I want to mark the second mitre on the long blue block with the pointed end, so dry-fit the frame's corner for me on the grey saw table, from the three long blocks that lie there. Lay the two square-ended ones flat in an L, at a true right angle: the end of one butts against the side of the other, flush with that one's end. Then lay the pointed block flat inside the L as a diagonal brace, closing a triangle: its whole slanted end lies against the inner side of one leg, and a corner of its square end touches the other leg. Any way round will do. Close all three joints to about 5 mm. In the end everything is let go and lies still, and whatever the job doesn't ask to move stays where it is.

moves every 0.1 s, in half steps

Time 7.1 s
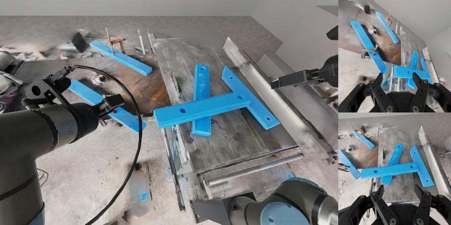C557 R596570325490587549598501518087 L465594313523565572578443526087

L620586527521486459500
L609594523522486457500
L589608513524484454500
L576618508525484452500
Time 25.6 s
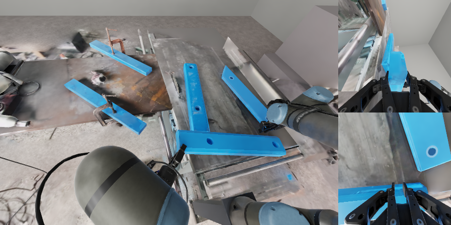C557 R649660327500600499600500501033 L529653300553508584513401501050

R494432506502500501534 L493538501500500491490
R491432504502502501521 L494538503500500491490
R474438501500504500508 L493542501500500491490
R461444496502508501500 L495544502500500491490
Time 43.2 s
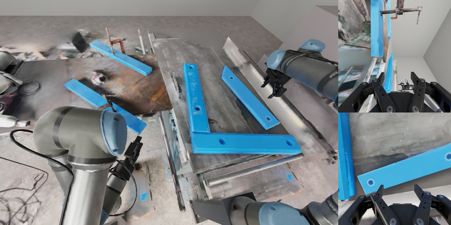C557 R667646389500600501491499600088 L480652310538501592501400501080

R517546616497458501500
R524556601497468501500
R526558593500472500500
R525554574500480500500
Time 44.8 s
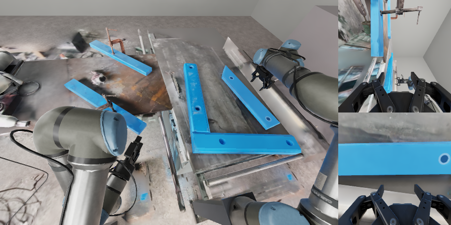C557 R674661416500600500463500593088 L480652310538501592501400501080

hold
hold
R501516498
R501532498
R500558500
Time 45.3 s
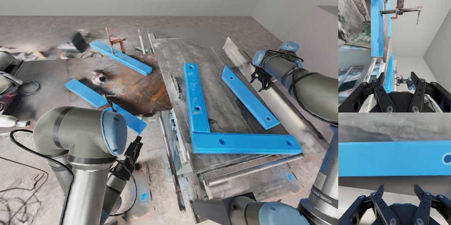C557 R674664416500600500463500593088 L480652310538501592501400501080

R500574500
R497572498
R493558496
R481532494
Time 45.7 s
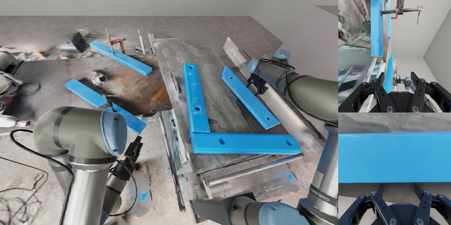C557 R673675416500600500463500593088 L480652310538501592501400501080

R473518491
R460504489500496500500
R458494490502494501500
R449492489502490501500
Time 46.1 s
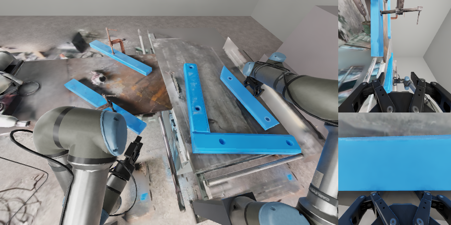C557 R667679413500600499461501592088 L480652310538501592501400501080

R450492490502488501500
R448492491502486501500
R450494490500486500500
R449494489500484500500
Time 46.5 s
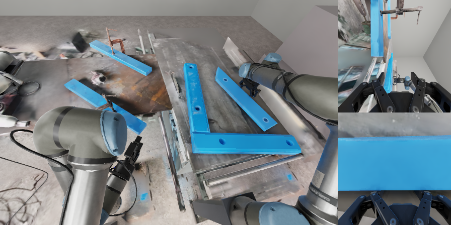C557 R658679411500600499454501589088 L480652310538501592501400501080

R450494490500484500500
R450492488502484501500
R451492486502484501500
R450494483502482501500
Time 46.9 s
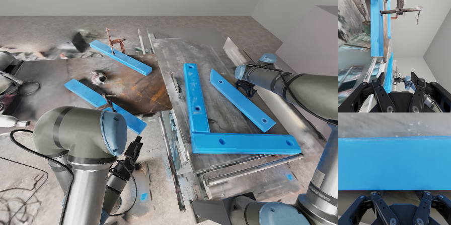C557 R649678408500600499445501584088 L480652310538501592501400501080

R452494484502482501500
R453494482502484501500
R453494482500484500500
R454494481500484500500
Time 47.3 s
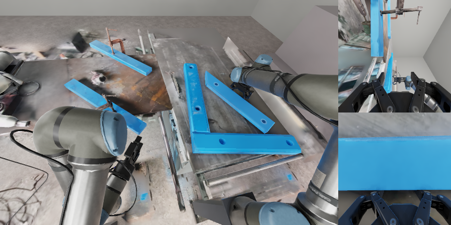C557 R641678405500600499437501577088 L480652310538501592501400501080

R454494481500484500500
R461494480503486499500
R466494483502488501500
R480494491502492501500
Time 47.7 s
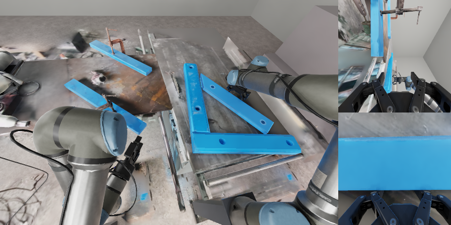C557 R635678401500600499430500572088 L480652310538501592501400501080

R489494499
R496494502
R499494502
R499494502
R499496502
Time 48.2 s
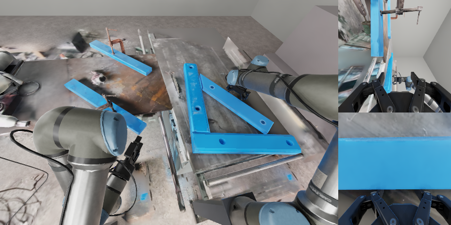C557 R634678401500600500430500571088 L480652310538501592501400501080

hold
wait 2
R493498501
R487500499
R481500496
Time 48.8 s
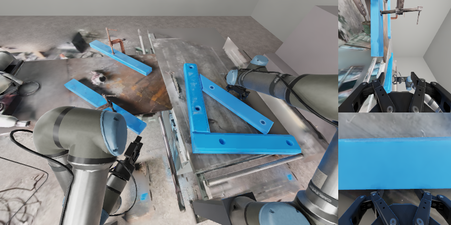C557 R633677401500600500430500571088 L480652310538501592501400501080

R482502495
R481500496
R481500496
R483500497
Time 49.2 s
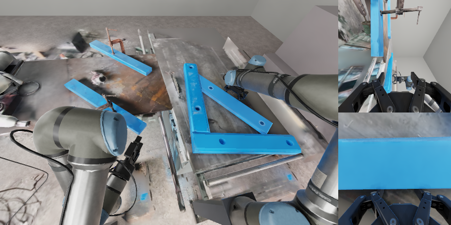C557 R629677401500600500430500571088 L480652310538501592501400501080

R489502496
R494502499
hold
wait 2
R505488503
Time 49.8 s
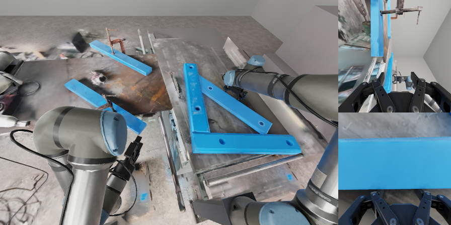C557 R628677401500600500430500571088 L480652310538501592501400501080

R509474508
R512440511
R512418511
R508390502
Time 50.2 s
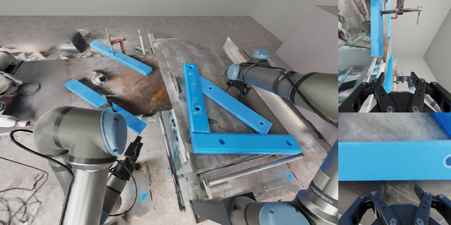C557 R630667402500600499430500571088 L480652310538501592501400501080

R505380491
R503370483
R501372482
R501372482
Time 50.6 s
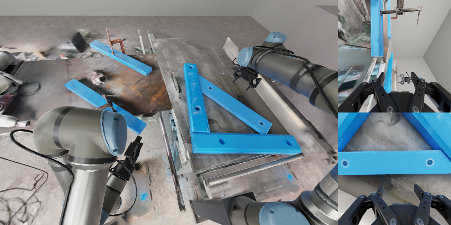C557 R630644399500600499430500571088 L480652310538501592501400501080

R501374482
R501378482
R501382482
R501400487
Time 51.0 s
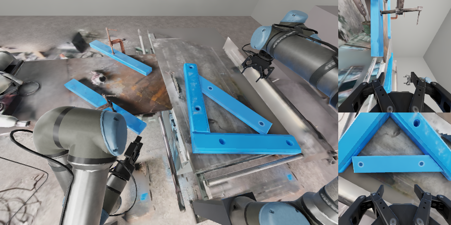C557 R630623396500600499430500571088 L480652310538501592501400501080

R500414488
R499442493
R501458494
R501480498
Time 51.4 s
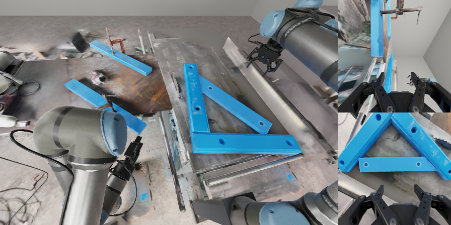C557 R630613394500600499430500571088 L480652310538501592501400501080

R500490500
hold
hold
hold
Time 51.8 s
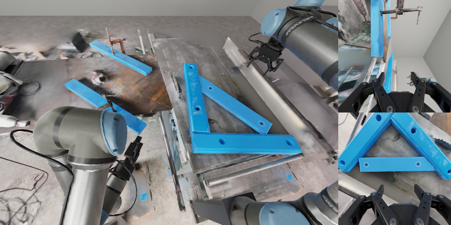C557 R630612394500600500430500571088 L480652310538501592501400501080

hold
hold
hold
hold
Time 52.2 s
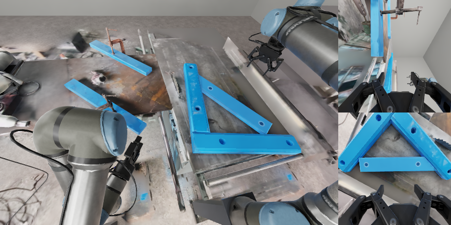C557 R630612394500600500430500571088 L480652310538501592501400501080

hold
hold
hold
hold
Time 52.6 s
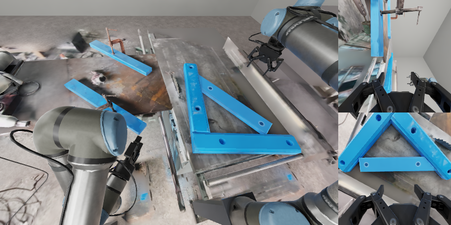C557 R630612394500600500430500571088 L480652310538501592501400501080

done
